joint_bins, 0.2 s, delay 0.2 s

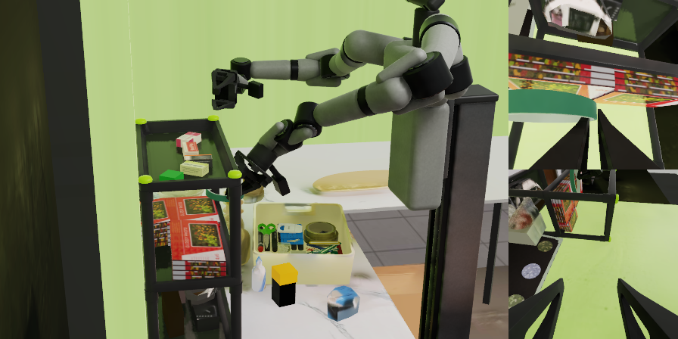R joints -10 64 6 -93 -32 -72 -1, 470 -259 430, 43 90 -11, 0 12 99, 58. L joints -73 57 -84 -111 -67 -2 -50, 504 183 324, 67 13 -73, -21 98 -3, 8. Camera 753 1793 1003, -17 -92 -35, -98 19 0

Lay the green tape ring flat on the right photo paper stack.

128 128 128 128 128 128 128 167 132 118 133 141 130 129 122 0
